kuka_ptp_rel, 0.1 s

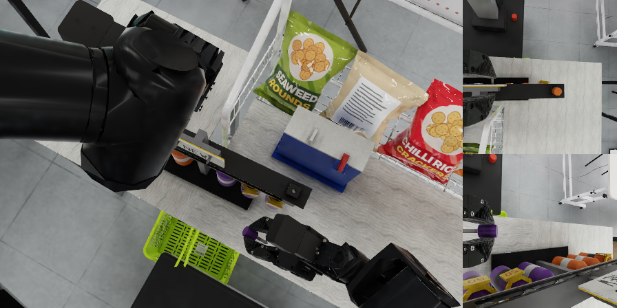R joints -45 -48 64 -135 -36 59 29, 290 25 120, -2 64 -76, 100 2 -1, 20. L joints 18 156 38 -124 -106 -55 52, 364 231 347, 0 25 -97, 100 1 0, 24. Camera 208 27 975, 23 12 -96, 46 -89 0

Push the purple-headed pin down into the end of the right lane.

R: PTP_REL {A1 2.55, A2 -3.36, A3 -2.96, A4 1.04, A5 -1.94, A6 -8.28, A7 2.38}
R: GRIP(7.2)
L: GRIP(25.2)
